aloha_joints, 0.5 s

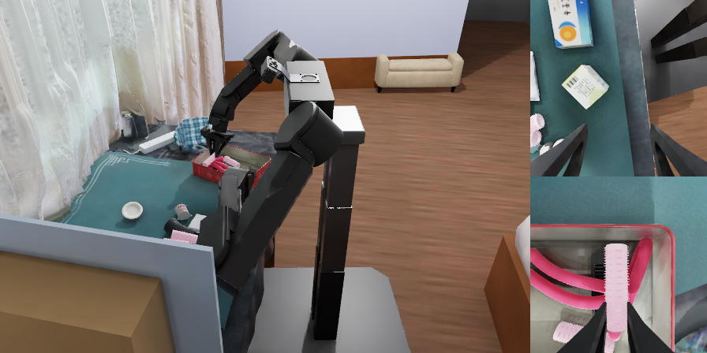R joints -38 78 75 -104 -52 24 30, 407 -346 63, 22 35 -91, 86 -51 1, 18. L joints 46 -43 -85 133 50 -21 -78, 283 90 117, -8 -25 -96, -95 31 -1, 61. Torso joints 80. Base. Camera 233 1224 1035, -1 -83 -56, -100 1 0
[0.802, -0.747, -1.481, 2.322, 0.875, -0.360, -1.357, 0.61, -0.662, 1.366, 1.316, -1.811, -0.916, 0.415, 0.516, 0.18, 0.080, 0.000, 0.000, 0.000]

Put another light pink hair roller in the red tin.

[0.802, -0.747, -1.481, 2.322, 0.875, -0.360, -1.357, 0.62, -0.659, 1.359, 1.317, -1.811, -0.913, 0.412, 0.514, 0.00, 0.080, 0.000, 0.000, 0.000]
